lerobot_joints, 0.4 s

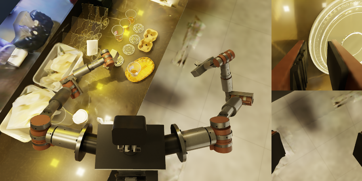R joints -62 43 98 -119 56 126 -8, 466 -449 157, 28 3 -96, 61 -78 16, 72. L joints -134 -84 144 -79 -31 90 -126, 568 151 25, 20 -10 -97, 86 -46 22, 18. Camera -39 -21 1270, 30 0 -95, 1 -100 0
{"right_j1.pos": -62.2, "right_j2.pos": 43.4, "right_j3.pos": 98.1, "right_j4.pos": -118.8, "right_j5.pos": 55.9, "right_j6.pos": 125.6, "right_j7.pos": -7.8, "right_grip.pos": 100, "left_j1.pos": -134.3, "left_j2.pos": -84.4, "left_j3.pos": 144.3, "left_j4.pos": -79.1, "left_j5.pos": -31.2, "left_j6.pos": 90.3, "left_j7.pos": -126.0, "left_grip.pos": 26}

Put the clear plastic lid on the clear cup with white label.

{"right_j1.pos": -62.2, "right_j2.pos": 43.4, "right_j3.pos": 98.1, "right_j4.pos": -118.8, "right_j5.pos": 55.9, "right_j6.pos": 125.6, "right_j7.pos": -7.8, "right_grip.pos": 100, "left_j1.pos": -134.1, "left_j2.pos": -84.4, "left_j3.pos": 144.1, "left_j4.pos": -78.8, "left_j5.pos": -31.1, "left_j6.pos": 89.8, "left_j7.pos": -125.4, "left_grip.pos": 26}
